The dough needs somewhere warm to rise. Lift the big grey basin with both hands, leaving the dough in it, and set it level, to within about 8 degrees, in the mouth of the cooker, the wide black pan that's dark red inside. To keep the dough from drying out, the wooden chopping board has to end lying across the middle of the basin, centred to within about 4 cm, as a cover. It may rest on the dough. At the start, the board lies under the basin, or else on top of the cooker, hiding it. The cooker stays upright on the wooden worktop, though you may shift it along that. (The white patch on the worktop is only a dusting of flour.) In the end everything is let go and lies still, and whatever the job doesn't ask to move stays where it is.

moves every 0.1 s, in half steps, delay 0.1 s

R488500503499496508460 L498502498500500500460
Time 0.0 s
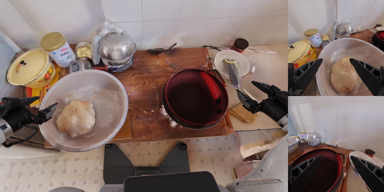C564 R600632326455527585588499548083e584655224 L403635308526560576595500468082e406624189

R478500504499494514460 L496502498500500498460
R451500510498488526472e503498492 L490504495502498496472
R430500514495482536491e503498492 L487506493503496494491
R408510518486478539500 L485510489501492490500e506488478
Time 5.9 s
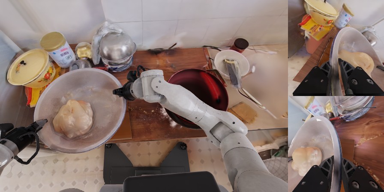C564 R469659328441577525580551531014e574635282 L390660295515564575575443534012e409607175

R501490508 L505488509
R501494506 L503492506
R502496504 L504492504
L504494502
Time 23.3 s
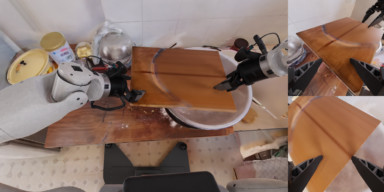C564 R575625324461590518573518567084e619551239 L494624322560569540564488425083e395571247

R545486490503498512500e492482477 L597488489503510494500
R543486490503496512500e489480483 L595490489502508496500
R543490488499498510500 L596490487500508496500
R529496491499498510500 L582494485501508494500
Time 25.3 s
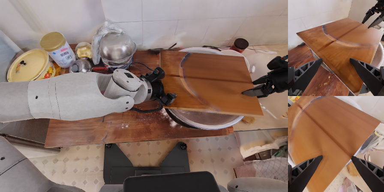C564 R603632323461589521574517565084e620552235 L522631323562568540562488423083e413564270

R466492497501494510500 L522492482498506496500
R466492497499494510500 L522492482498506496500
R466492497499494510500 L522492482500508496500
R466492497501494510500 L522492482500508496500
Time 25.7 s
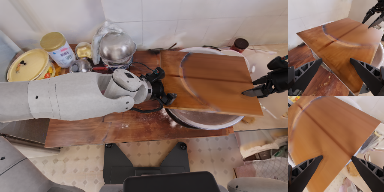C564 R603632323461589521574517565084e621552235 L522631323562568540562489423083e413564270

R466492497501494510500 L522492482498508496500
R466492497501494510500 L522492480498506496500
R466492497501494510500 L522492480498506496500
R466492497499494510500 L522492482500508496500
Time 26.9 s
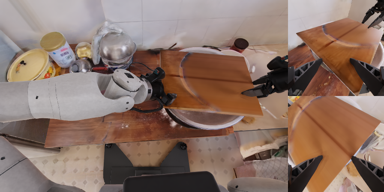C564 R604632323461589521574517565084e621552235 L522631323562568540562489423083e413564270

R466492495499494510500 L522492482498506496500
R466492495499494510500 L522492482498506496500
R466492495499494510500 L520492482500506496500
R466492495499494510500 L520492482500508496500
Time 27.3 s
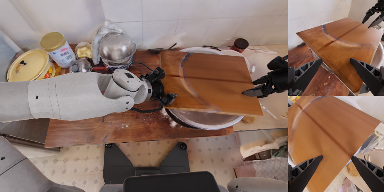C564 R604632323461589521574517565084e621552235 L522631322562568540562488423083e413564270

R466492495499494510500 L520492482500508496500
R466492497499494510500 L522492482498506496500
R466490497501494510500 L522492482498506496500
R466490495501494510500 L520492484498506496500
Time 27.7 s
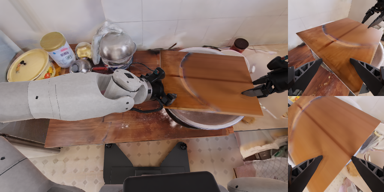C564 R604632323461589521574517565084e621552235 L522631322562568540562489423083e413564270

R466492495499494510500 L520492484500508496500
R466492495499494510500 L520492484500508496500
R466492497499494510500 L520492482498506496500
R466490497501494510500 L522492482498506496500
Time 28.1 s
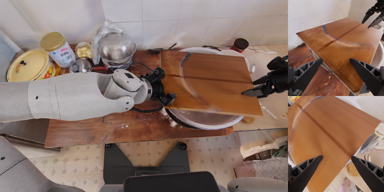C564 R604632323461589521574517564084e621552235 L522631322562568540562489422083e413564270

R466490495501494510500 L522492482498506496500
R466492495499494510500 L520490484500506496500
R466494495499494510500 L520490484500506496500
R466492495499494510500 L520490484500506496500
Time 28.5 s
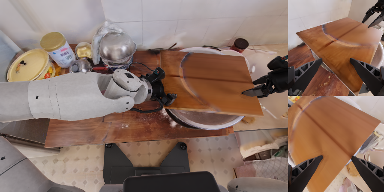C564 R604632323461589521574517564084e621552235 L522632322562568540562488423083e413563270

R466492495499494510500 L520490484500506496500
R466492495499494510500 L520490484500506496500
R470496497501494508500 L519492486500506496500
R474500498501496508500 L517494486500506498500
R482506498499498506500 L511500489498504500500
R490510497498498502500 L505506490
R502506498 L493504491498502500500
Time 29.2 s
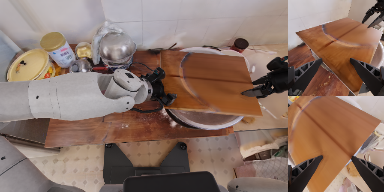C564 R604633323461589521575517564084e621553235 L523632322562568540562489422083e413563270

R516500499500500502500 L481504492
R532476501 L468482495
R538458499 L462460497
R544440504 L460442496
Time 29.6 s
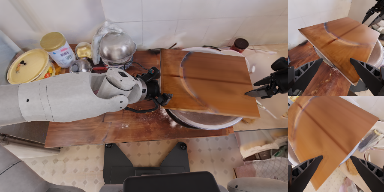C564 R608631322460589520574519565083e620552236 L517629322562568539562488422083e409563266

R544434504 L460436496
R534448505 L472450497
R522466504 L482468498
R510486501 L492486497
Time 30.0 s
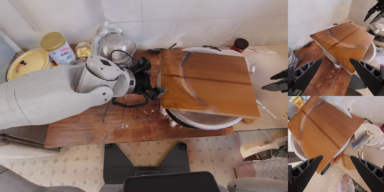C564 R615620322460589521574519564083e618549236 L510619322562568539562488422083e404562258

R502496502 L498494498
hold
hold
hold
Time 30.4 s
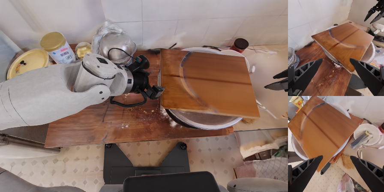C564 R616619322460589521574518564083e618549236 L509617322562568539562488422083e403562257

hold
hold
hold
hold
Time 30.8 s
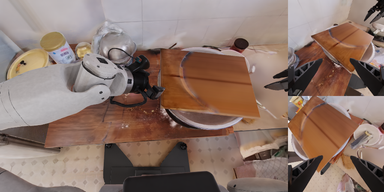C564 R616619322460589521574518564083e618549236 L509617321562568539562488422083e403562257

hold
hold
hold
hold
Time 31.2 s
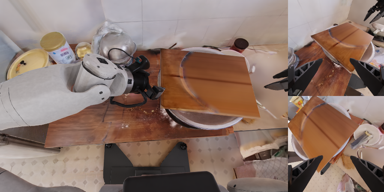C564 R616619322460589521574518564083e618549236 L509617321562568538561488422083e403562257

hold
hold
hold
hold
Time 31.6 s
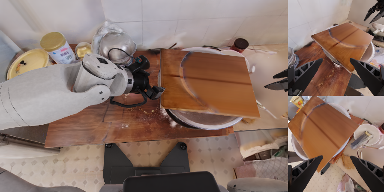C564 R616619322460589521574518564083e618549236 L509617321562568538561488422083e403562257

done
